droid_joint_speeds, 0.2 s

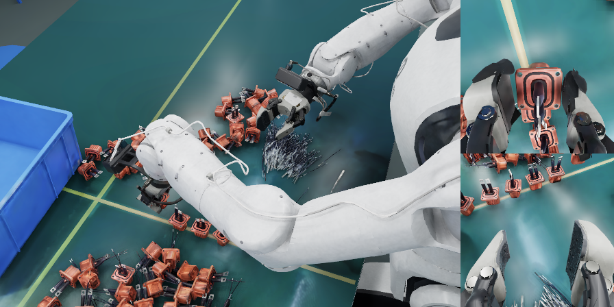R joints -47 -20 17 -103 -41 -25 -13, 381 -133 160, 38 88 -29, 91 -41 -3, 54. L joints 22 -80 -20 -48 18 20 -58, 574 78 71, 28 -18 -94, -21 -97 12, 40. Camera 144 727 1001, 25 -65 -72, -93 -36 0

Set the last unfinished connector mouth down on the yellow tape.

[0.00, 0.02, 0.00, 0.01, -0.05, -0.05, -0.05, 0.55, 0.03, -0.06, 0.07, 0.06, 0.09, 0.12, 0.12, 0.80]
